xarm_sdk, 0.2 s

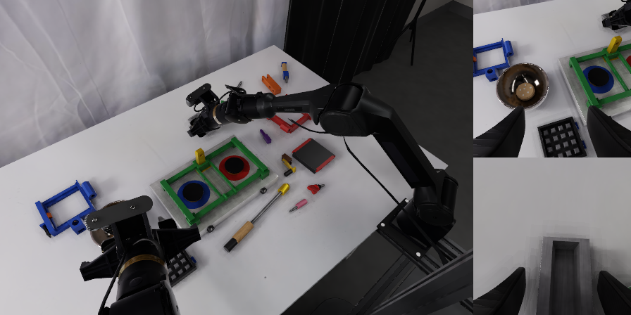R 583 -82 25, 68 11 -72, 16 -99 0, 65. L 261 224 228, 74 -19 -64, -27 -96 -2, 55. Camera 0 227 697, 49 -37 -79, -60 -80 0
right.set_servo_cartesian([583.5, -81.6, 24.6, 179.8, -43.6, 9.1])
right.set_gripper_position(553)
left.set_servo_cartesian([260.6, 223.8, 228.3, -177.9, -50.3, -17.3])
left.set_gripper_position(465)

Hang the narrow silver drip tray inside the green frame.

right.set_servo_cartesian([584.5, -84.8, 24.7, 180.1, -43.5, 8.2])
right.set_gripper_position(558)
left.set_servo_cartesian([260.5, 223.9, 228.1, -177.8, -50.2, -17.3])
left.set_gripper_position(455)
